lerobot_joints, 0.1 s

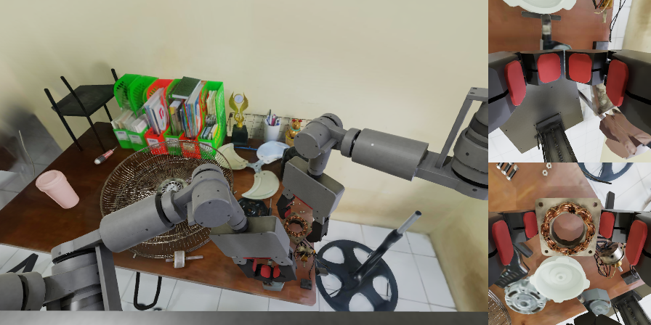R joints -9 98 -7 -38 -91 -80 -85, 589 -199 31, 0 0 -100, -75 -66 0, 84. L joints -123 -112 156 -75 -34 87 -63, 399 -102 48, -9 -39 -92, -23 -89 40, 1. Torso joints 592. Base. Camera 133 -3 799, 72 1 -70, 0 -100 0
{"right_j1.pos": -8.5, "right_j2.pos": 98.3, "right_j3.pos": -7.1, "right_j4.pos": -37.8, "right_j5.pos": -90.9, "right_j6.pos": -79.6, "right_j7.pos": -85.1, "right_grip.pos": 79, "left_j1.pos": -123.3, "left_j2.pos": -112.0, "left_j3.pos": 156.2, "left_j4.pos": -75.5, "left_j5.pos": -34.4, "left_j6.pos": 86.8, "left_j7.pos": -63.3, "left_grip.pos": 1, "t1.pos": 592.0, "forward.pos": 0.0, "left.pos": 0.0, "turn_left.pos": 0.0}

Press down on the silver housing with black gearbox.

{"right_j1.pos": -8.5, "right_j2.pos": 98.2, "right_j3.pos": -7.1, "right_j4.pos": -37.9, "right_j5.pos": -90.9, "right_j6.pos": -79.6, "right_j7.pos": -85.0, "right_grip.pos": 62, "left_j1.pos": -123.2, "left_j2.pos": -112.0, "left_j3.pos": 156.3, "left_j4.pos": -75.3, "left_j5.pos": -34.3, "left_j6.pos": 86.5, "left_j7.pos": -63.2, "left_grip.pos": 0, "t1.pos": 592.0, "forward.pos": 0.0, "left.pos": 0.2, "turn_left.pos": 0.0}
